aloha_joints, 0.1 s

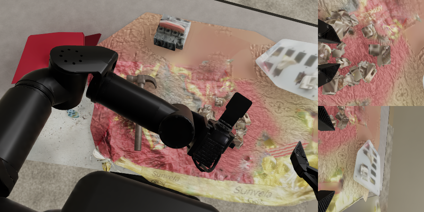R joints 20 -8 -30 -152 10 67 53, 380 -342 186, 80 20 -57, 25 -97 1, 103. L joints -66 13 -101 -103 120 3 75, 359 -124 36, 39 -16 -91, -26 -96 6, 39. Camera 150 -1 859, 24 10 -97, 37 -93 0
[-1.145, 0.226, -1.763, -1.789, 2.103, 0.059, 1.304, 0.38, 0.355, -0.137, -0.519, -2.656, 0.177, 1.176, 0.919, 1.00]

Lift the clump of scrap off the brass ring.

[-1.138, 0.232, -1.771, -1.800, 2.104, 0.061, 1.311, 0.37, 0.355, -0.137, -0.519, -2.656, 0.177, 1.176, 0.919, 1.00]
